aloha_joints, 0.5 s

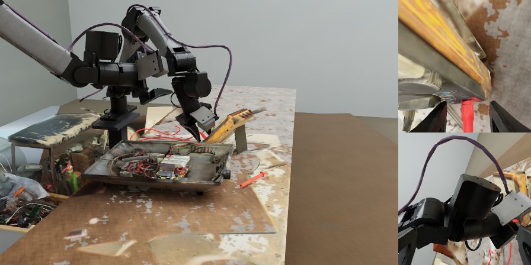R joints 53 99 59 33 2 60, 320 20 261, 62 77 -13, 32 -40 -86, 88. L joints -37 124 90 -47 -20 8, 389 180 48, 33 18 -93, -63 -69 -36, 37. Camera 671 -977 448, -23 92 -31, 97 25 0
[-0.644, 2.164, 1.576, -0.819, -0.349, 0.148, 0.41, 0.933, 1.733, 1.028, 0.569, 0.032, 1.051, 0.99]

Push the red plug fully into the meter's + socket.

[-0.609, 1.838, 1.404, -0.782, -0.227, 0.029, 0.56, 0.933, 1.733, 1.028, 0.569, 0.032, 1.051, 1.00]
